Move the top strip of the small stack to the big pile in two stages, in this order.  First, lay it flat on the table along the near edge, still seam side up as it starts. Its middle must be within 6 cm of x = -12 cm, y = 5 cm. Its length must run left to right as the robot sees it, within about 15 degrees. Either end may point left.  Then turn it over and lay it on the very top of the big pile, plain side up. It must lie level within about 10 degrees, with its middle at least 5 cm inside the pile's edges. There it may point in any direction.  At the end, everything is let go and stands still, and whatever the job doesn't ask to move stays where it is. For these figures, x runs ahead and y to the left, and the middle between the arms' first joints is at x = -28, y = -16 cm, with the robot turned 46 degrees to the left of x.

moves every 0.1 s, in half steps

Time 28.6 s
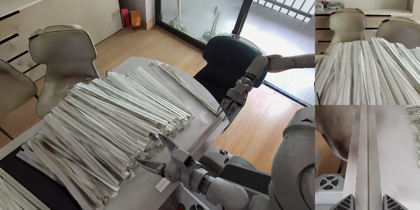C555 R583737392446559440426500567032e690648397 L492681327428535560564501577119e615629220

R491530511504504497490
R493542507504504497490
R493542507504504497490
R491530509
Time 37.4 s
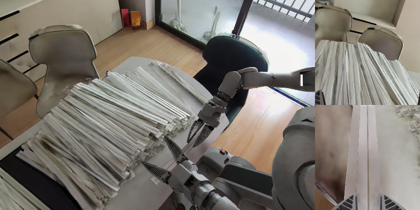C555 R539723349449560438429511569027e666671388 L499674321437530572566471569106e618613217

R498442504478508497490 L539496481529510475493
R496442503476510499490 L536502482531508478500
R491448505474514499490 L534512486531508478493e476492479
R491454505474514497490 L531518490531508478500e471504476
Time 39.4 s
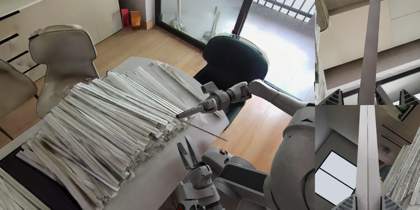C555 R523693367409497459476585547027e657677348 L527693340464487592532405499065e601644220

R477494525465522506490 L506506537509502493500
R477492525465522506490 L504506537507502495500
R477494525465524508490 L502504536507502495500
R477494525465524508490 L502504536507502495500
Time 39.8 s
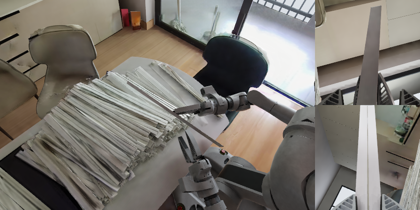C555 R518691372405484475476593529027e652676338 L528694348465484592528404494065e600649223

R477496523465522508490 L500504536504502497500
R479496526467522508490 L496504534504500497500
R486500518477514505490 L496500536
R491502509488508503490 L496500534
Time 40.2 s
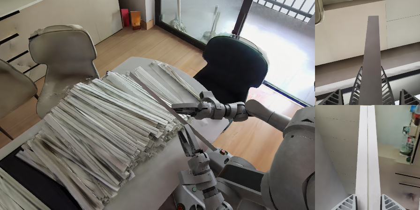C555 R515690375404475489474596514027e647674331 L528694354464482592526404492065e599653227

R496502503494504499490 L497498528
R496502503e514500504 L495498524
R498502502498502500490e517502508 L498498520
R498506500 L498498516502502500500
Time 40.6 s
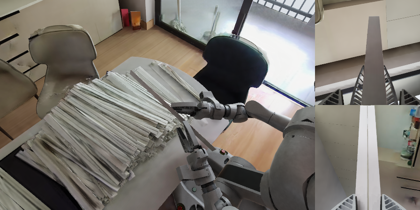C555 R515689377404475492474596512027e648673331 L527694358464482592526404491065e599655229

R498506498498502500490 L500498514
R496504498 L500500514
R496502498e509502505 L500500514
R496500498498500502490e511502507 L500502514
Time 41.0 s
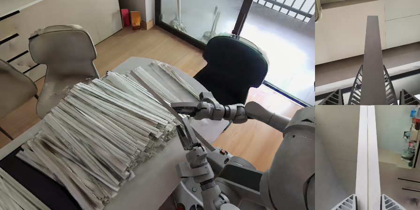C555 R514689376404474493473596511027e648673331 L526694360465481592526404490065e598656230

R498506500 L501502510
L501502506
R498496500
L502502502
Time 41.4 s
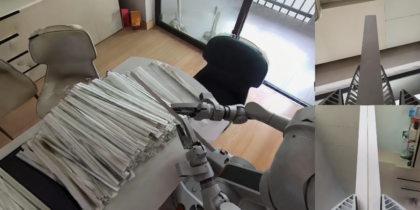C555 R514690376404475493474596511027e649674331 L526694361465481592526404490065e598657230

hold
hold
hold
hold
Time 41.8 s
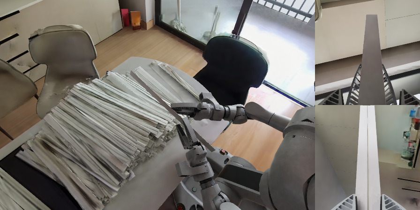C555 R514690376404474493474596511027e649674332 L526694361465481592526404490065e598657230

L500500500500500498460
L500500500500500498460
L500500500500500500460
L498500498500500500469
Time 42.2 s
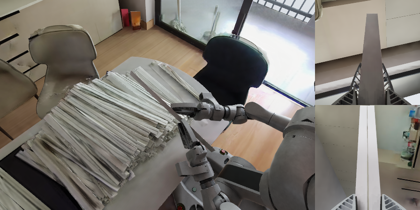C555 R514690376404474493474596511027e649674332 L527694361465482592525404490032e598657230

L498498498500500500469
L498498500500500500469
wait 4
R500500500500500500534
R500500500500500500534
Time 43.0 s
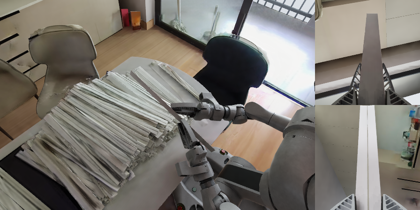C555 R514690376404474493474596511041e649674332 L526694361465482592525404491032e598657230

R508500501500500500530 L484496502496498503490
R516504502500500500506 L467492506489496507490
R528508503 L448490512483494510490
R535512506 L438490515476492513490
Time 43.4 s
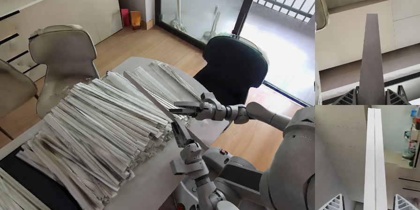C555 R517690376404474493473596511058e651674332 L519693362463487592529404498032e598657230

R532512504 L446490514478494513490
R532512504 L444488515476494515490
R535512506 L437494519472494519490
R528510505 L454490515480496516490
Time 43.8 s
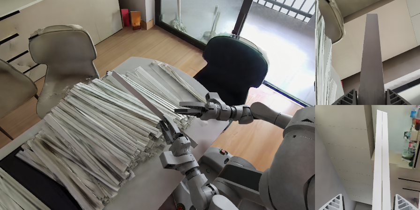C555 R523691377404474493473596511058e655673332 L506692365458501591539410519032e596658230

R528510505 L454492515478494515490
R532510506 L442500515470492518490
R535510506 L434494516467492522490
R534510506 L433494518467492522490
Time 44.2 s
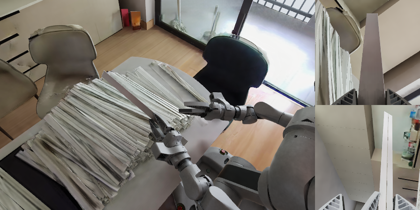C555 R529692378404474493473596511058e658672332 L494693367452515586547421540032e591661232

R534510506 L435496518467492522490
R532510506 L441496519467492522490
R531510508 L443500519467494522490
R533510508 L441502519467494520490
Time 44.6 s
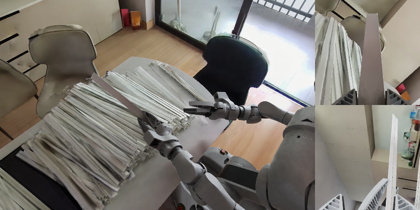C555 R534693379404473493473596511058e661672333 L482694370444527578554440560032e583667236

R533510508 L441506519465494522490
R533510508 L443508519465494522490
R535510510 L443514517465494522490
R537510511 L444520515465494522490
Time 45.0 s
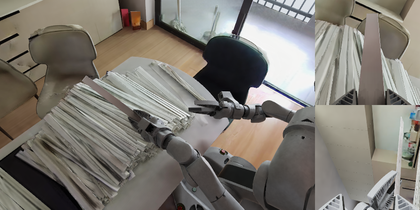C555 R540694381404473493473596511058e665671334 L471698373436537567557465574032e571673243

R537510511 L448530514465496520490
R533508510 L454532513470496516490
R527508507 L465526510478498513490
R523506507 L473522507483498510490
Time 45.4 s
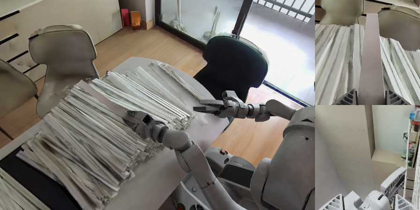C555 R546694383404474493473596511058e668670335 L464704375430542558558485580032e561676250

R519506506 L479524504485498508490
R517506506 L483520504487500506490
R515506506 L486518502489500505490
R513506506e517494506 L488514501491500505490
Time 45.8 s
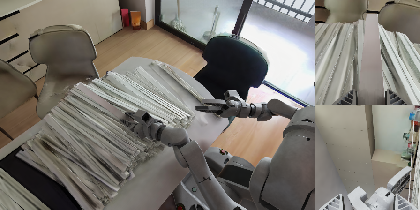C555 R548694384404473493473596511058e669670335 L461708375428544554558494581032e557676253

R510504503e517494506 L492512501494500503490
R508508501 L492510501494498503490
R508508501 L492510501494498503490
R508506503 L494510501494500503490
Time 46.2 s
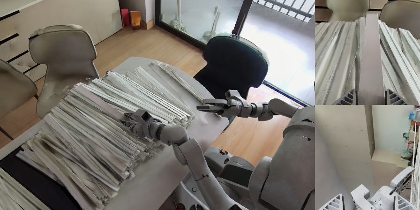C555 R550695384404474493473596511058e671670336 L460710376427545552557498582031e556677254

R508504503 L494510501494500503490
R506504503 L496508502
R506504503 L496502500
R503504504
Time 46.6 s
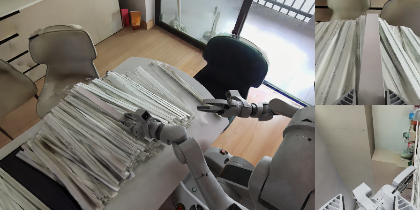C555 R550695384404474493473596511058e672669336 L459711376427545551557500582031e555677255

R503504504
R504502502
hold
hold
